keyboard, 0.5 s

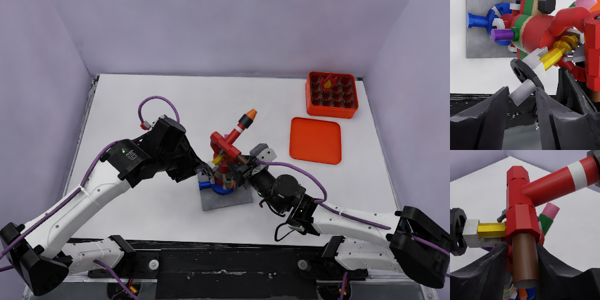R 30 749 410, -65 0 76, 76 0 65, 25. L -74 729 381, 34 79 51, 76 -55 34, 28. Camera 965, 0 86 51, 100 0 0

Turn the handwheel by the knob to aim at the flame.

R> x25 L> d1 r2 s1 k14 q16 j1 x28
